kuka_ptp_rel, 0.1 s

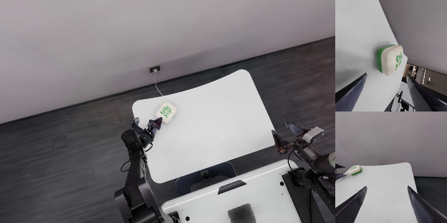R joints 9 6 2 -11 -4 9, 236 -260 203, 93 20 -30, 15 -97 -18, 88. L joints 9 121 53 19 49 -45, 432 237 68, 51 -68 -52, 31 -42 85, 88. Camera 330 220 867, 18 -6 -98, -31 -95 0

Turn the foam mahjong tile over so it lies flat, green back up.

L: PTP_REL {A1 -0.09, A2 0.00, A3 -0.30, A4 0.57, A5 -0.28, A6 -0.44}
